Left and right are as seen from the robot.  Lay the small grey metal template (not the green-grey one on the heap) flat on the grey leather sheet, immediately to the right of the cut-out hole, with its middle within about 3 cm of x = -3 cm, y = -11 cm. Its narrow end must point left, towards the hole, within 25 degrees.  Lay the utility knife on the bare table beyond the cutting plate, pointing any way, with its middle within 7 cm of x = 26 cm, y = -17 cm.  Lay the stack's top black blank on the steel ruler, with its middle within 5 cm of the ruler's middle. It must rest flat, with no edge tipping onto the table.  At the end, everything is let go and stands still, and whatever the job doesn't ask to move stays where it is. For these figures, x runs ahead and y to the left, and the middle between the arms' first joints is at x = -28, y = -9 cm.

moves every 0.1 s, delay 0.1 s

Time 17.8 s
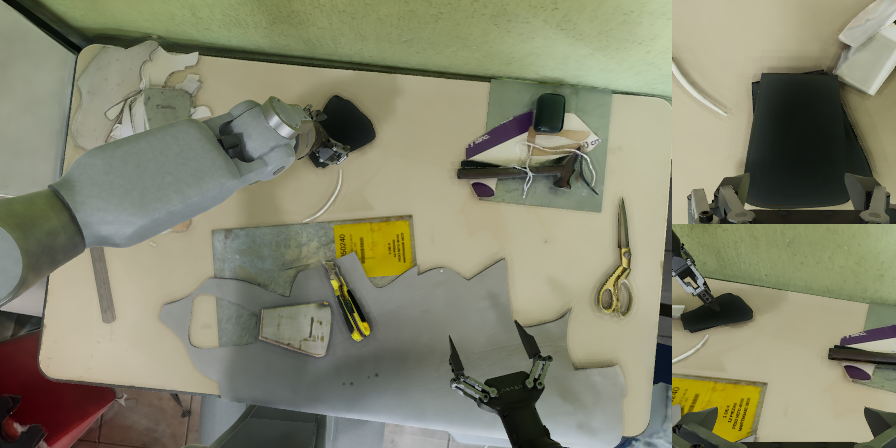C587 R555683219481557580598502522102e541644073 L501722302534590526440500580074e415598241

L503519502500499500517
L500515502500500500505
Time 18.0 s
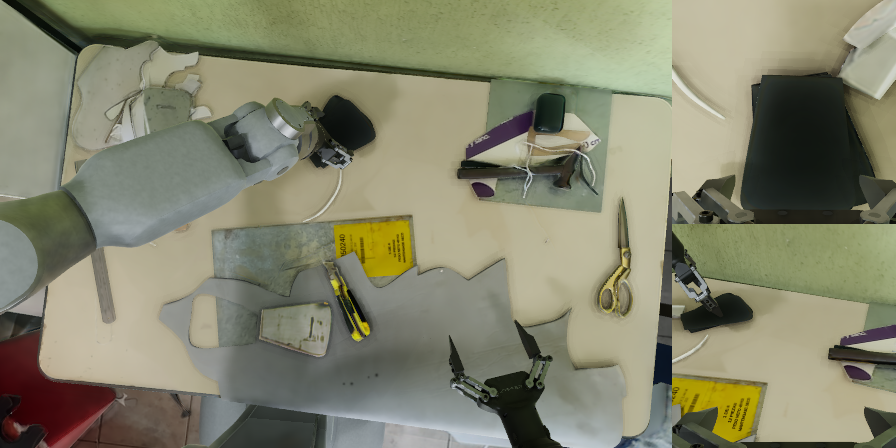C587 R555683219481557580598502522102e541644073 L502725302534590525439500580092e417600240

L498511502
L499509502
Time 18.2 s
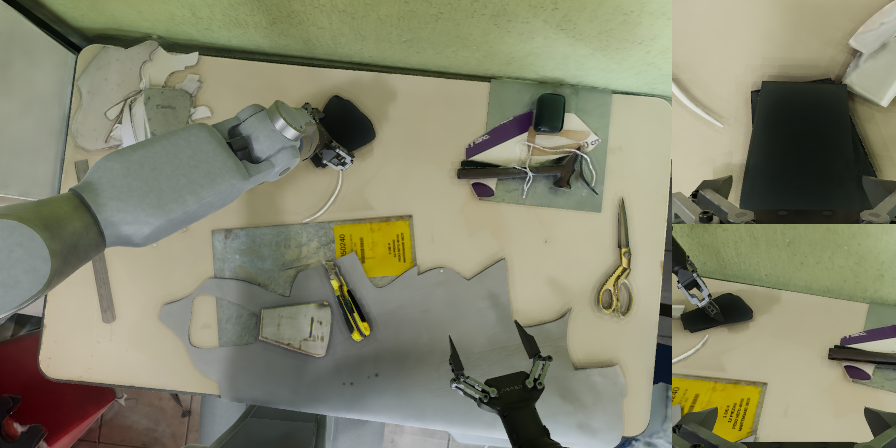C587 R555683219481557580598502522102e541644073 L502728303534590525439501580094e418603240

L500506501
L500505500
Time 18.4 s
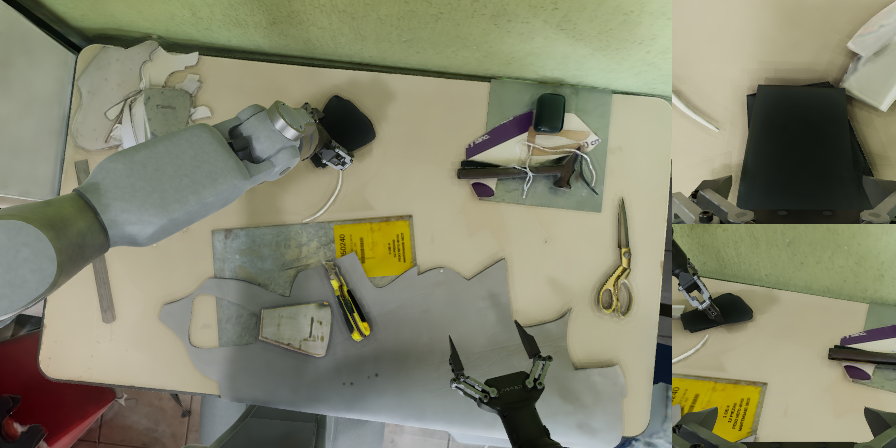C587 R555683219481557580598502522102e541644073 L502729303534590525439501580094e418604240

L499503501
L500502500
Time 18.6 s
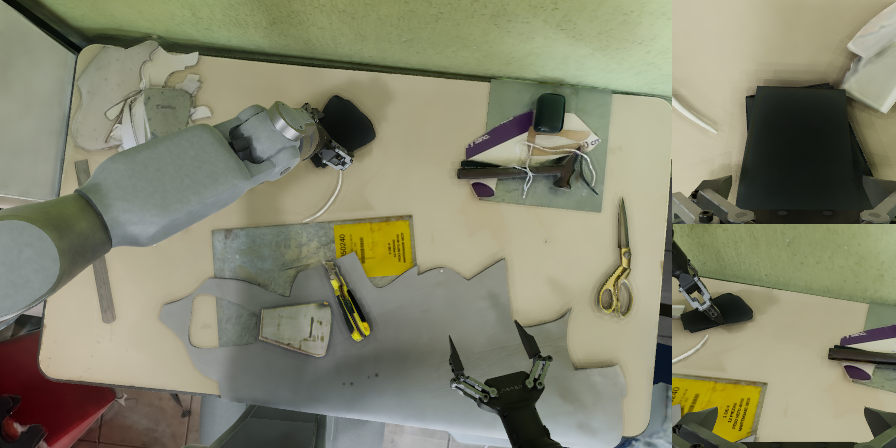C587 R555683219481557580598502522102e541644073 L501730303534590525439501579094e419604240

hold
hold
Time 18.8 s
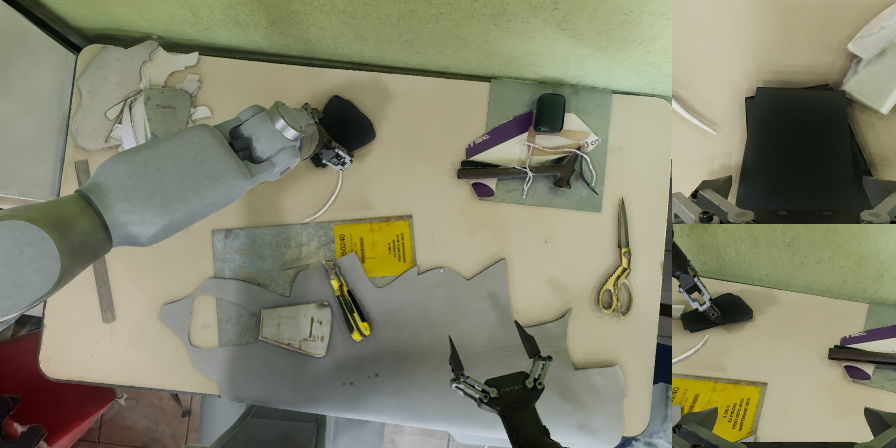C587 R555683219481557580598502522102e541644073 L501730303534590525439500580094e419604240

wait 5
L500500500500500500493
L500499500500500500493
L500498500500500500488
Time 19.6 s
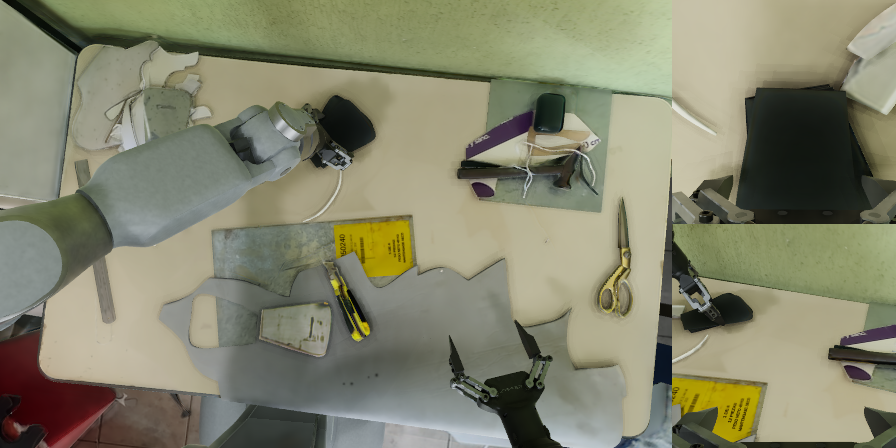C587 R555683219481557580598502522102e541644073 L501730303534590526439500580091e419604240

L500498500500500500491
L500499499500500500483
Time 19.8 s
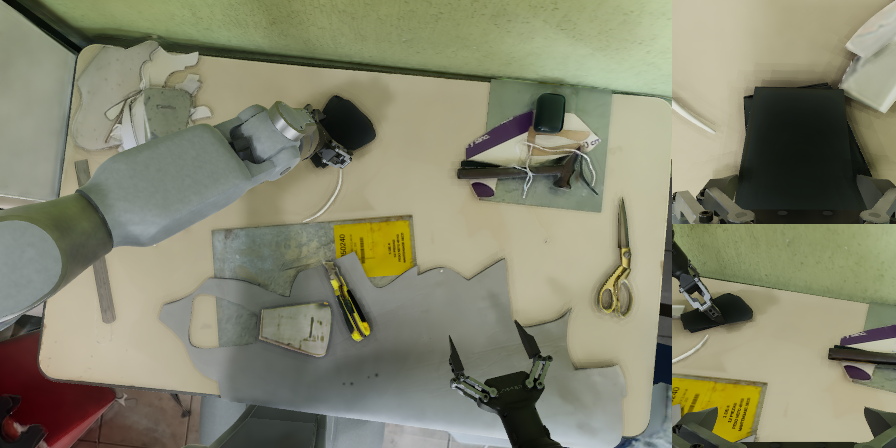C587 R555683219481557580598502522102e541644073 L501730303534590526439500580086e419604240

L500499498500500500486
L500499499500500500487
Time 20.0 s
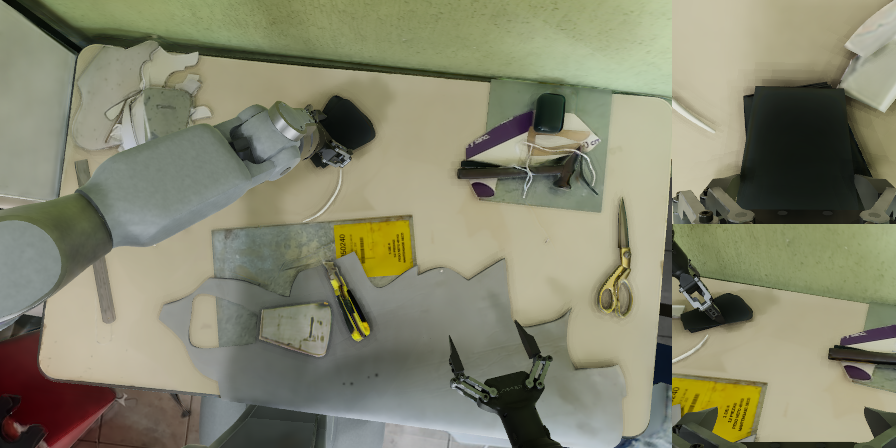C587 R555683219481557580598502522102e541644073 L501730303534590526440500580084e419604240

L500499500500499500487
L500499500500499500487
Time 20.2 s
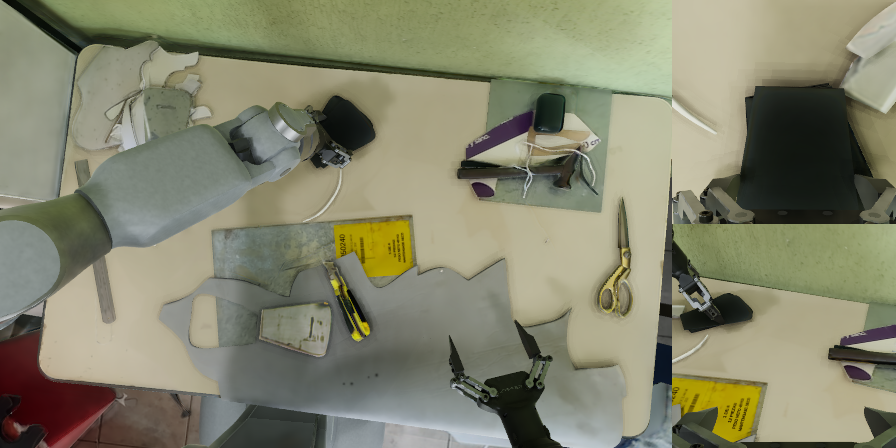C587 R555683219481557580598502522102e541644073 L501730303534590526439500580084e419604240

hold
hold
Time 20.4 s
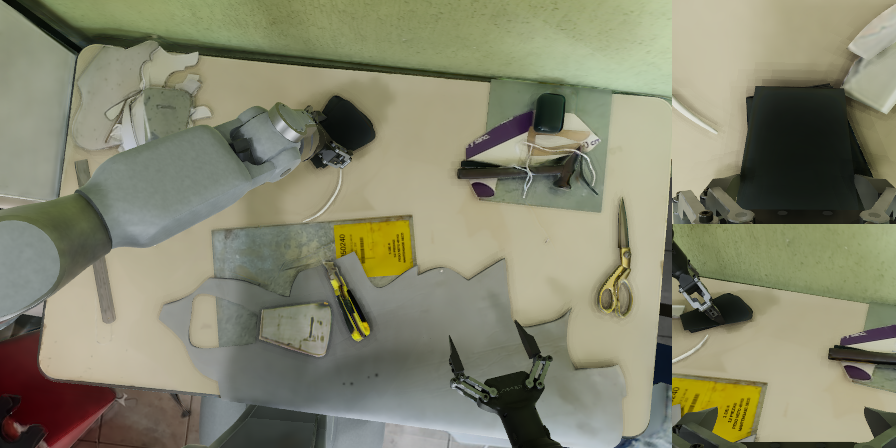C587 R555683219481557580598502522102e541644073 L501730303534590526439500579084e419604240

hold
L499498500
L499496500
L499490500
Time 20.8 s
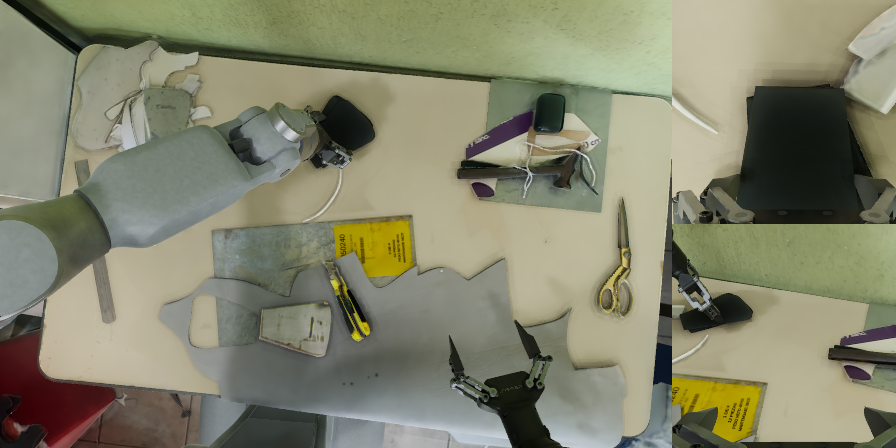C587 R555683219481557580598502522102e541644073 L501729303534590526439500579084e418603240

L499486500
L498484499
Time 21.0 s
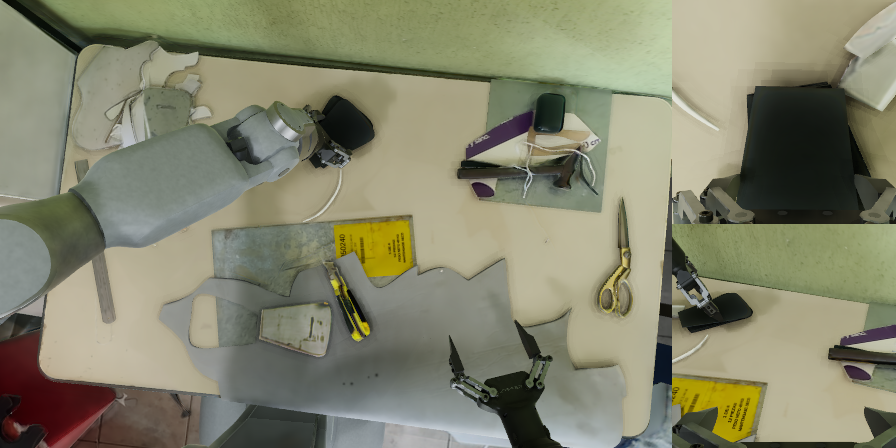C587 R555683219481557580598502522102e541644073 L501727303534590526439500579084e417602240

L497484497
L498491497
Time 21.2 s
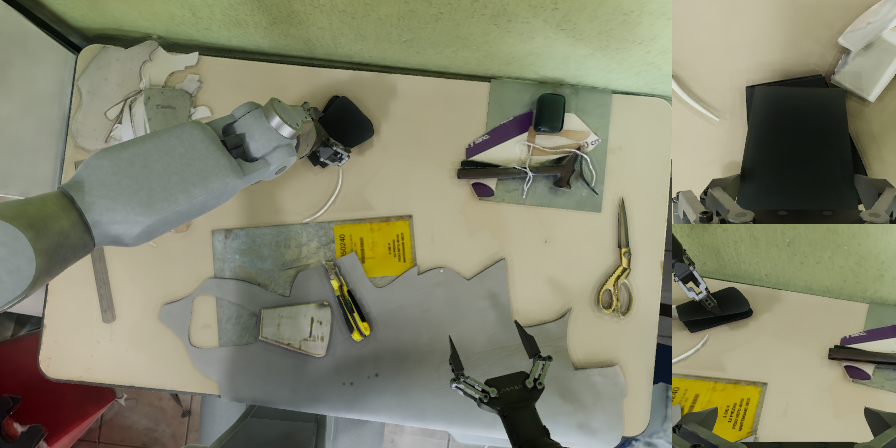C587 R555683219481557580598502522102e541644073 L500724303534590526439500579084e416599240

L500497498
hold
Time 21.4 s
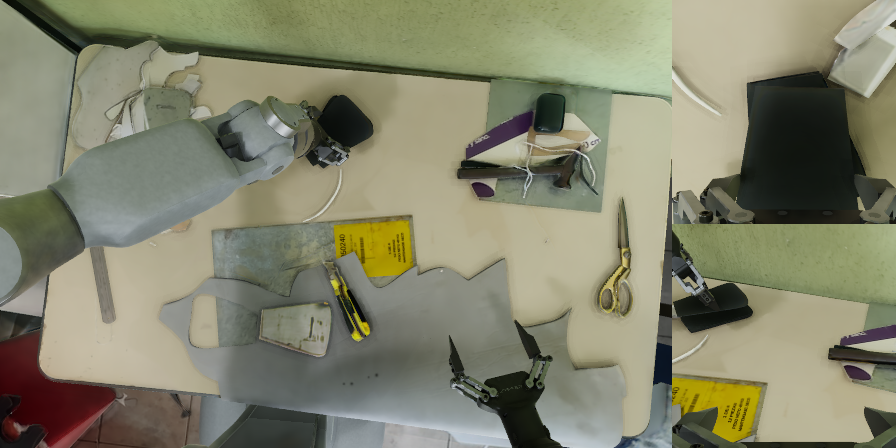C587 R555683219481557580598502522102e541644073 L500722303534590526439500579084e415598241

hold
hold
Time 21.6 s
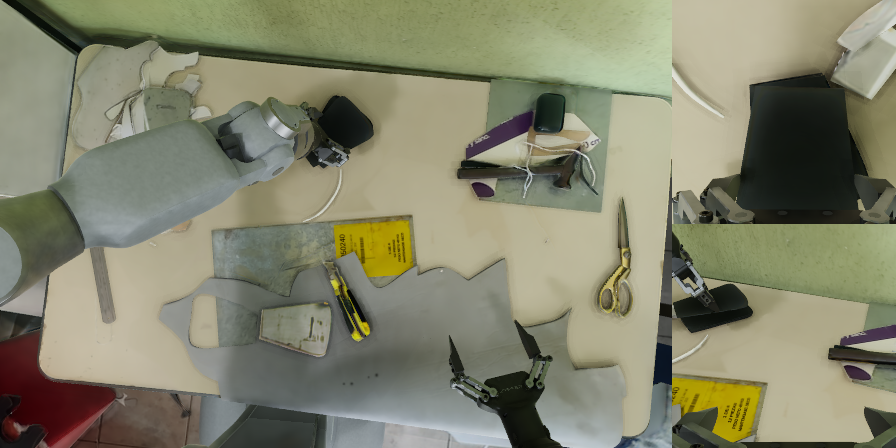C587 R555683219481557580598502522102e541644073 L500722302534590526439500579084e414598241

hold
L490494496500498500490
L481488492500496500490
L468482485500493500490
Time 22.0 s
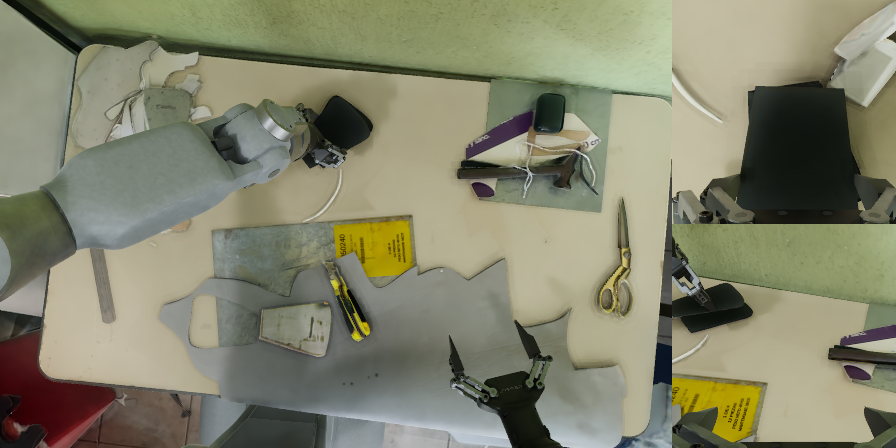C587 R555683219481557580598502522102e541644073 L497721302533591527437500578084e411596241

L461480477500491500490
L452484471499489500490
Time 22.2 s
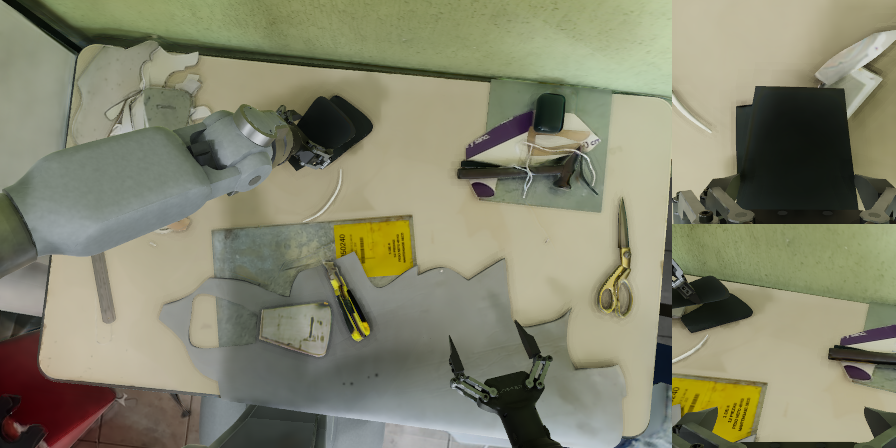C587 R555683219481557580598502522102e541644073 L488717300530590530432499573084e403592240

L449487467499488499490
L446494466499487499490e456481486
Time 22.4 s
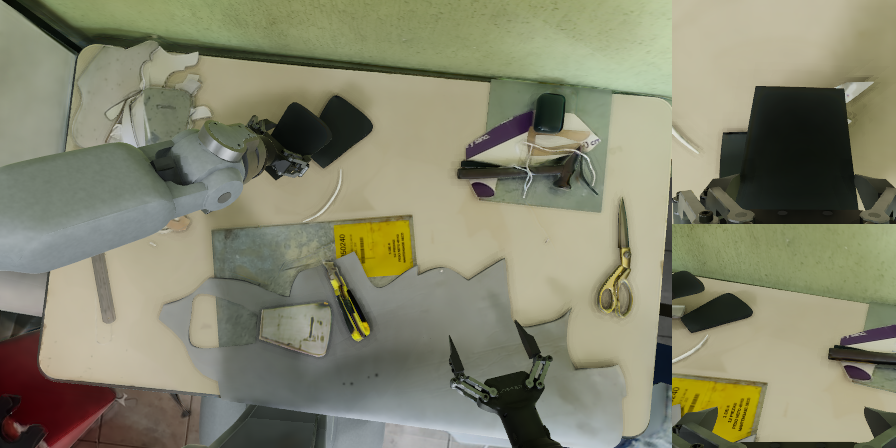C587 R555683219481557580598502522102e541644073 L477713295528590533425499566084e393588238

L445499466499486500490e460484484
L444501466499486500490
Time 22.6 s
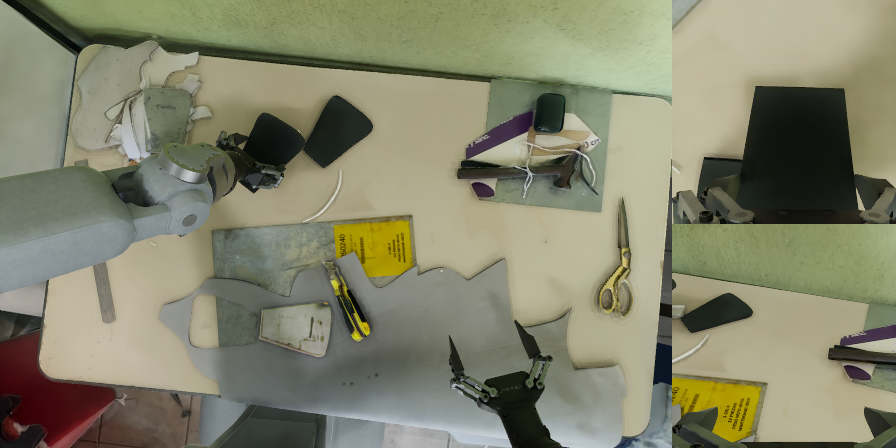C587 R555683219481557580598502522102e541644073 L465712290524590536418499557084e383584234

L444501467499485500490
L444502468499484500490
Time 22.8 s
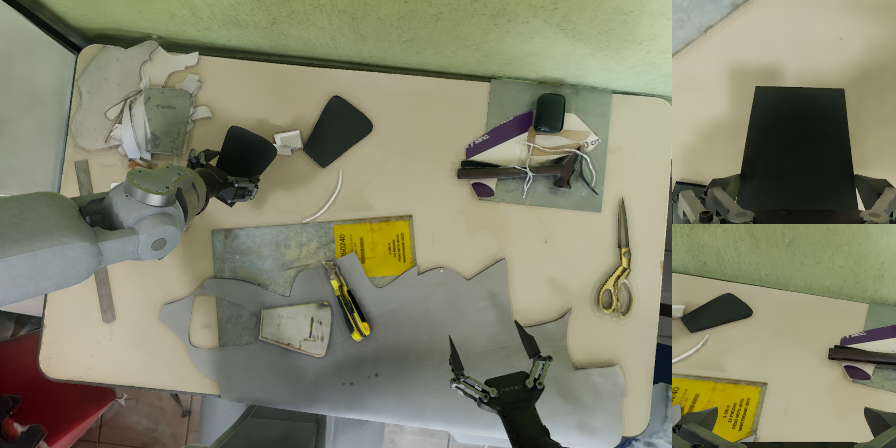C587 R555683219481557580598502522102e541644073 L453712284520590538412499548084e375583230

L445501469499484500490
L443501469499484500490
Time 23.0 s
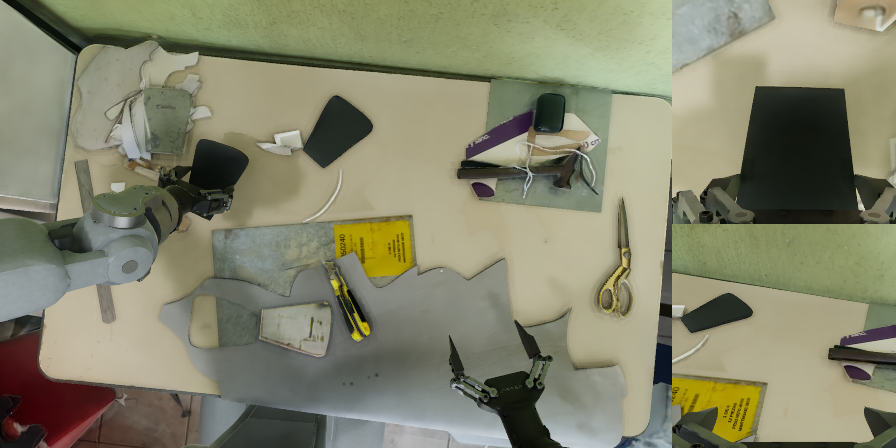C587 R555683219481557580598502522102e541644073 L441712278515590540407499536084e366583225

L444501469499484499490
L444501470499484499490
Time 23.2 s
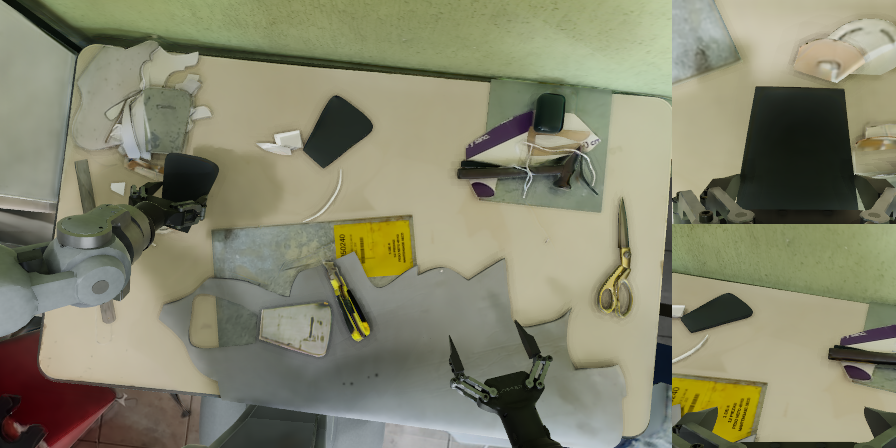C587 R555683219481557580598502522102e541644073 L428712272510590542403500524084e357583219

L443500471500484500490
L443500471500484500490
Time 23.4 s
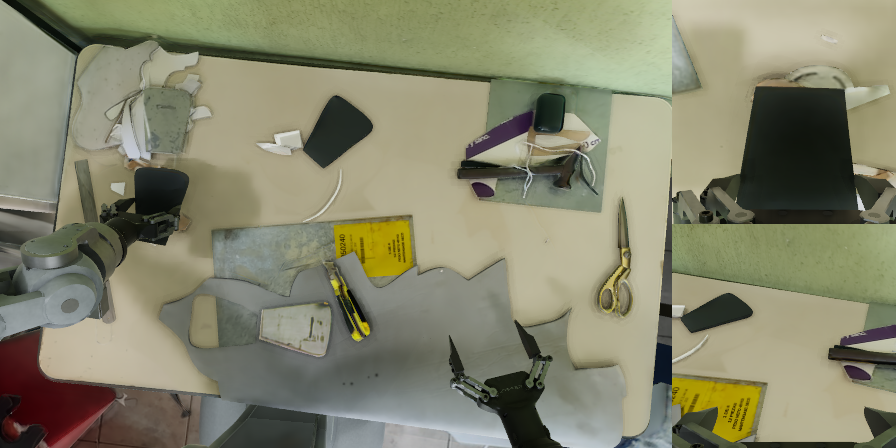C587 R555683219481557580598502522102e541644073 L416712267505590542401500512084e349583210

L444501470499485500490
L445505472500486500490
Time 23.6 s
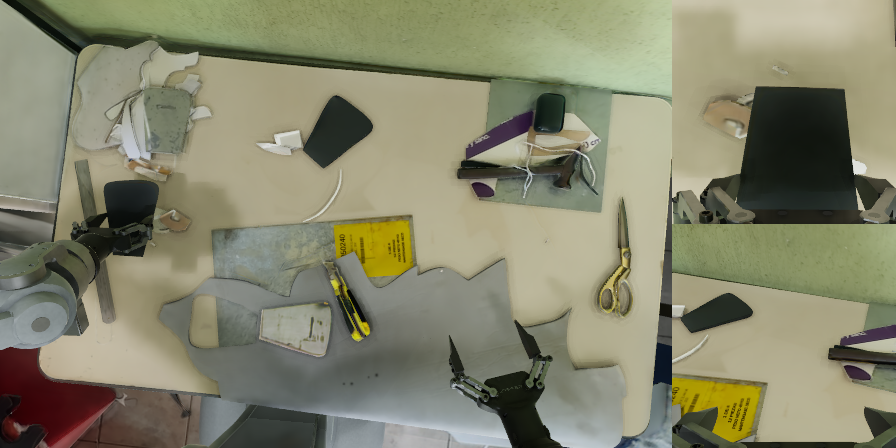C587 R555683219481557580598502522102e541644073 L404712261500590543400500501084e342584201

L446509474500486500490
L459522479499488500490
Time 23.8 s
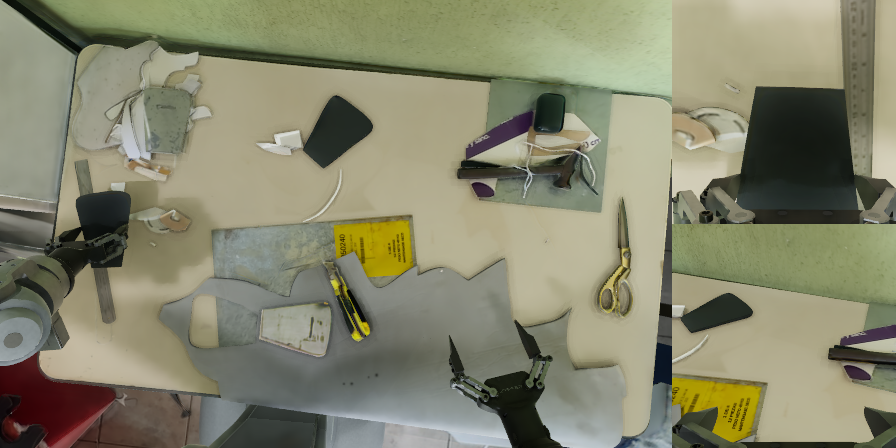C587 R555683219481557580598502522102e541644073 L392713256496590543400500490084e336586191

L472532487500491500490
L483532493500494500490
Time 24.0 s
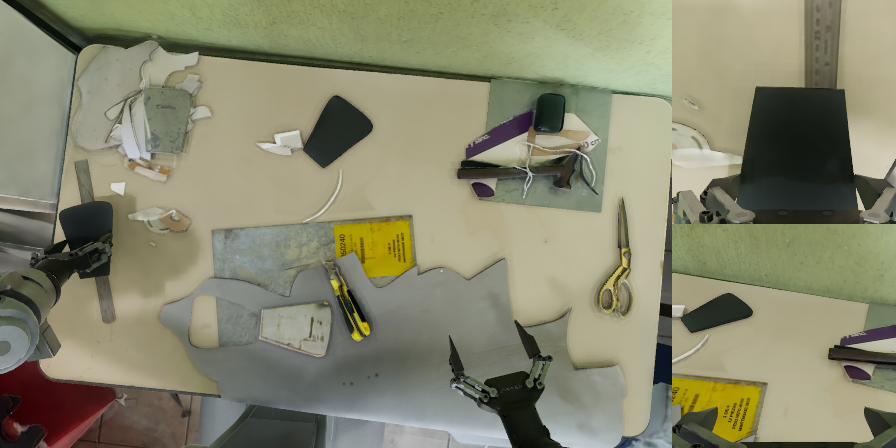C587 R555683219481557580598502522102e541644073 L385718252493590542402500482084e333588186

L490529495499495501490
L497520500
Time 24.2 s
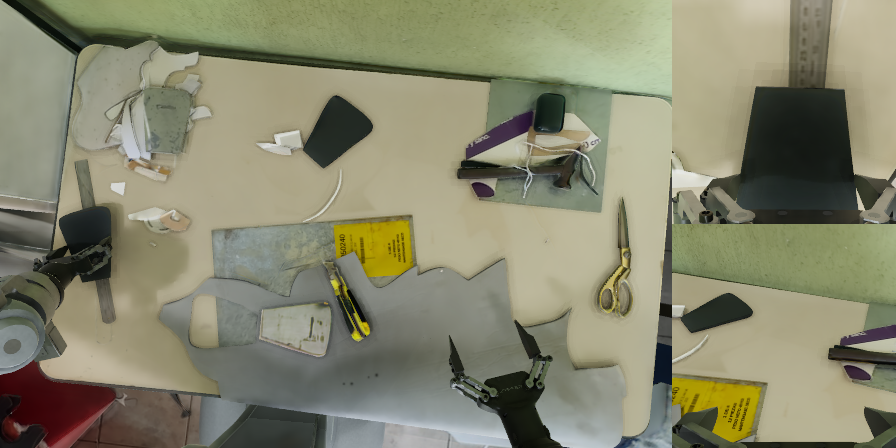C587 R555683219481557580598502522102e541644073 L382724250491591541402500478084e335590190

L499514502
L498510501
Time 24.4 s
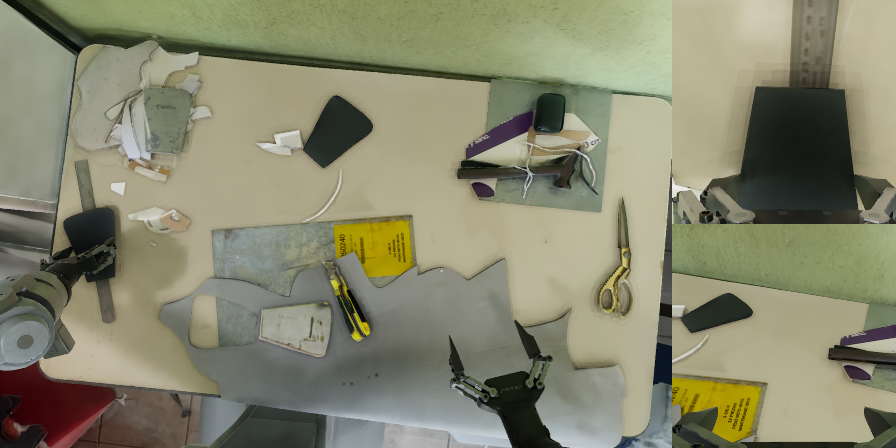C587 R555683219481557580598502522102e541644073 L382728250490591541403500477084e337591194

L498507501
L499504501
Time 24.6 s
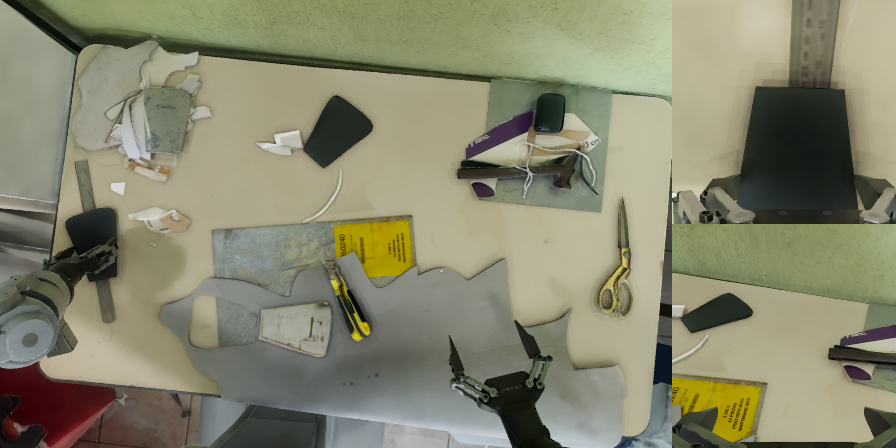C587 R555683219481557580598502522102e541644073 L382730250490591541403500477084e338591196

L499501502
hold
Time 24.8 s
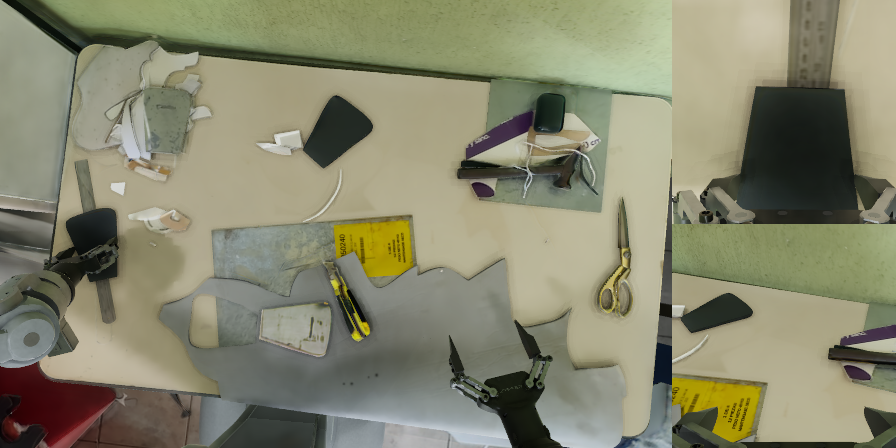C587 R555683219481557580598502522102e541644073 L382730250490591541403500477084e338591196

hold
hold
L500500501500500500514
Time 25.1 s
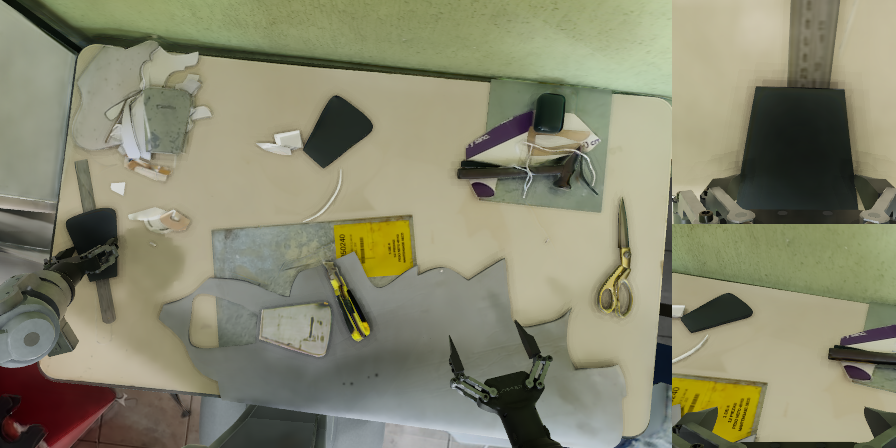C587 R555683219481557580598502522102e541644073 L382730250490591541403500477084e338591196

L500500501500500500512
L500499500500500500509
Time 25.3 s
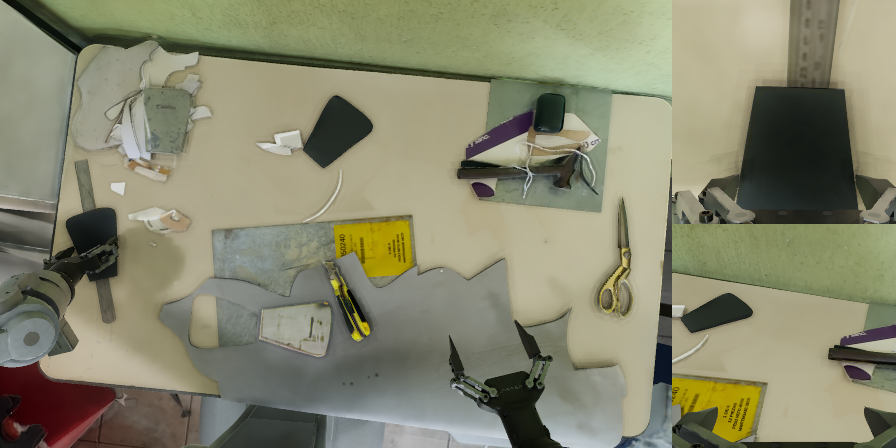C587 R555683219481557580598502522102e541644073 L382730250490591541403500477089e338591196

hold
hold
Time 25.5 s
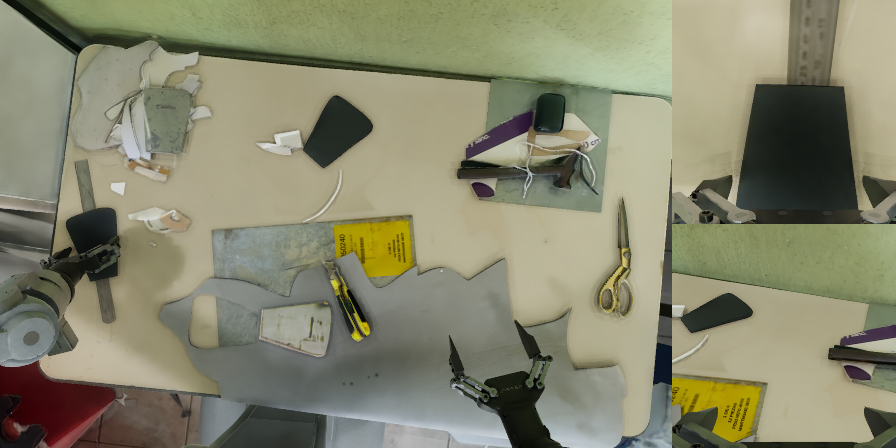C587 R555683219481557580598502522102e541644073 L382730251490591541403500477094e338591196

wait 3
L500488500
L500477500
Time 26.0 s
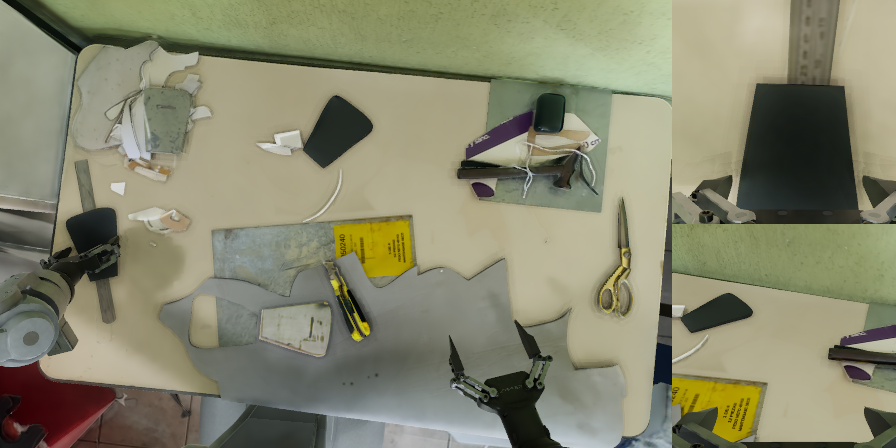C587 R555683219481557580598502522102e541644073 L381729251490591541403499477094e337591195

L511464499497499498493
L519457496493498497493
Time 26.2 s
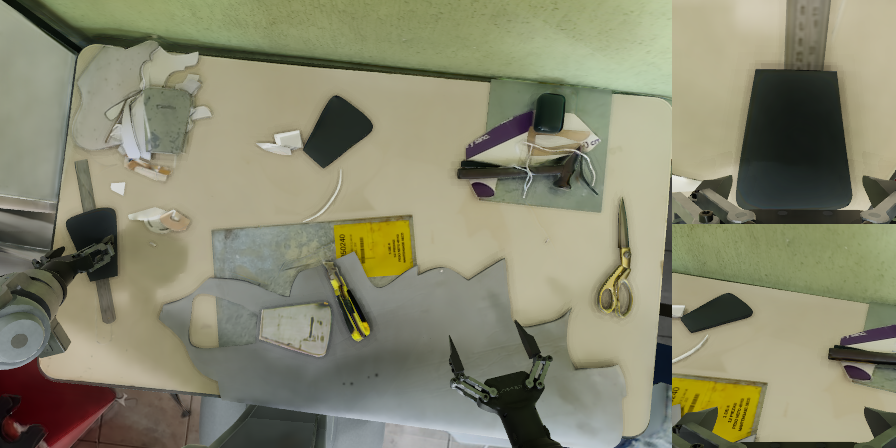C587 R555683219481557580598502522102e541644073 L381724250489591539403499476093e335589191

L541465498492498496489
L557479496490498496492
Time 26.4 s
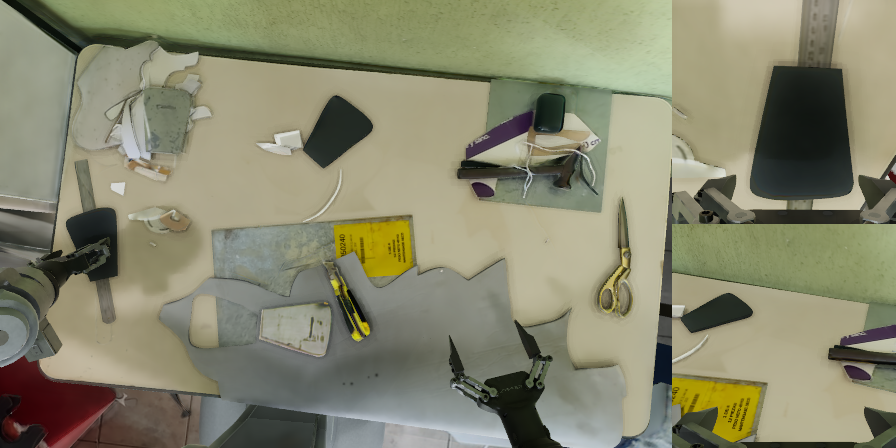C587 R555683219481557580598502522102e541644073 L386716249490594533404499474088e335587189

L563491494489499497489
L561498494488498497492
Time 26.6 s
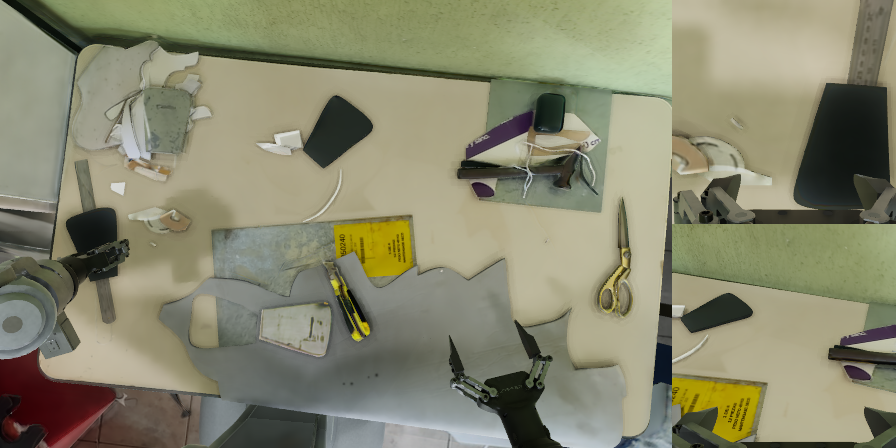C587 R555683219481557580598502522102e541644073 L399712247493597525404500472082e340584198

L560500494487497496489
L560500497488496496493
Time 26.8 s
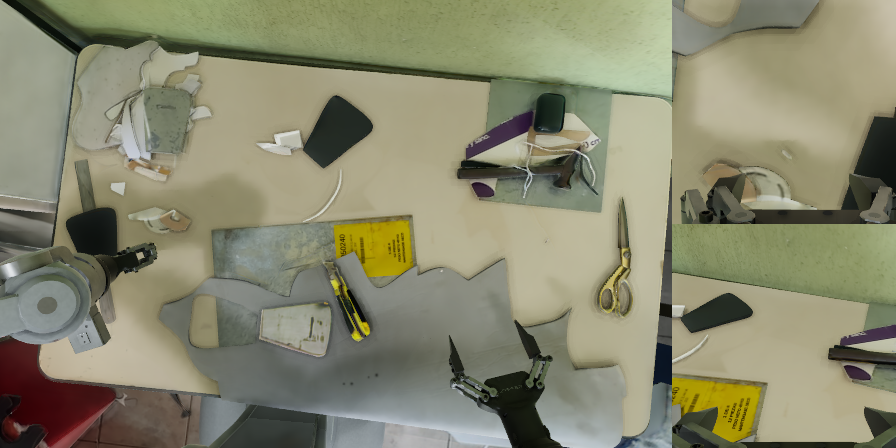C587 R555683219481557580598502522102e541644073 L412712244495599515404500470075e348583209

L559500496487496496490
L559500496487496495493
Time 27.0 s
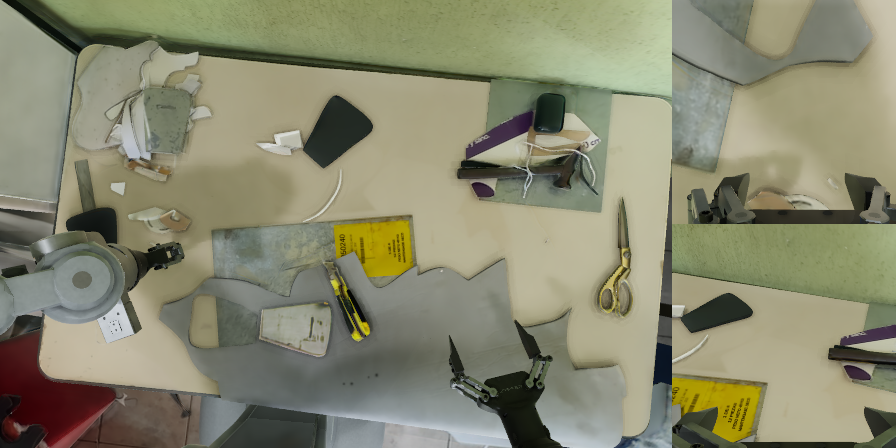C587 R555683219481557580598502522102e541644073 L425712242498600504405500468070e357584218

L560501498487496495489
L560501497487496495492
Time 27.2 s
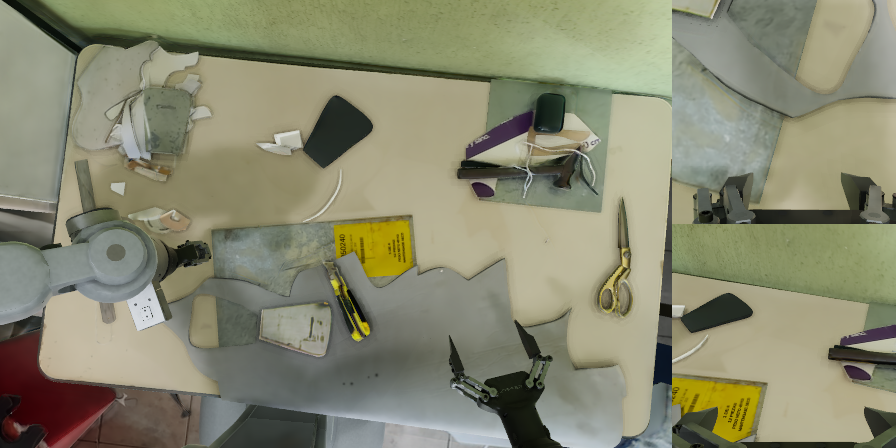C587 R555683219481557580598502522102e541644073 L438712240502600494406500465064e365586225

L560501497488496494490
L560501497487496494494
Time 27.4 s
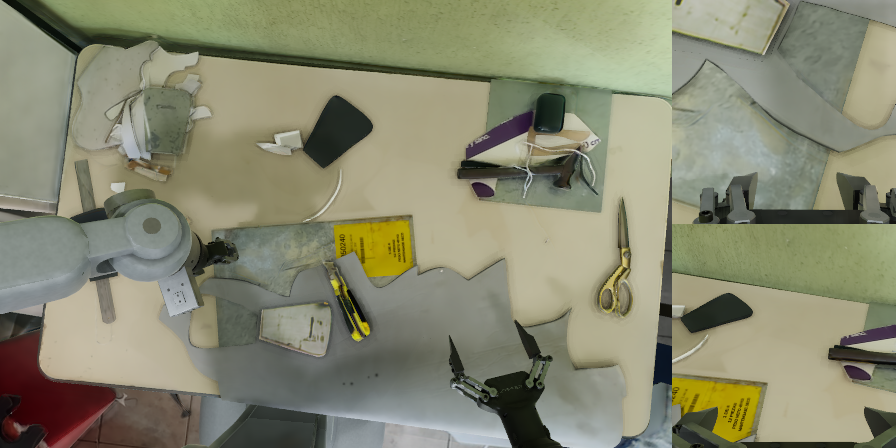C587 R555683219481557580598502522102e541644073 L451712239506599484407500463058e373589230

L560502496487496495500e548509520
L561502498489495495500e550507518
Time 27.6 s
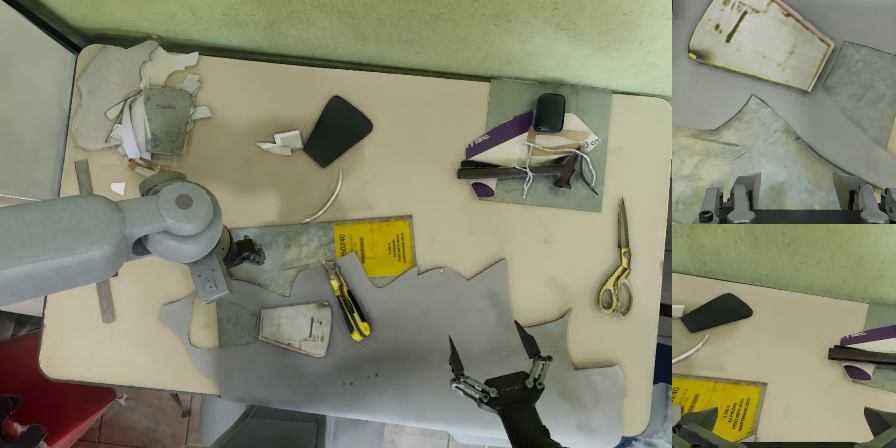C587 R555683219481557580598502522102e541644073 L463712236511596474408500461054e382592234

L557503500490496495500
L555504498491496495500
